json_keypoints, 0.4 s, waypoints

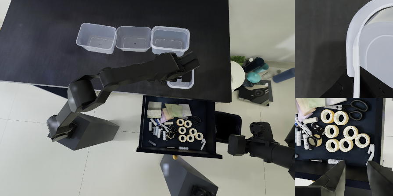R 258 -320 101, 6 38 -92, 34 -87 -34, 19. L 417 9 29, 33 2 -94, 38 -92 11, 1. Camera 148 -13 675, 20 10 -98, 44 -90 0
{"right": {"points": [250.8, -366.1, 211.1, 251.1, -302.8, 107.3, 264.5, -337.1, 93.8]}, "left": {"points": [377.1, 6.7, 142.3, 420.5, -0.7, 30.2, 412.6, 18.3, 27.9]}}

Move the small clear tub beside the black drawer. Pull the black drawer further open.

{"right": {"points": [250.6, -366.3, 211.1, 251.1, -303.1, 107.2, 264.3, -337.0, 93.9]}, "left": {"points": [376.6, 6.6, 142.7, 429.7, -23.6, 33.4, 402.6, 41.7, 25.4]}}
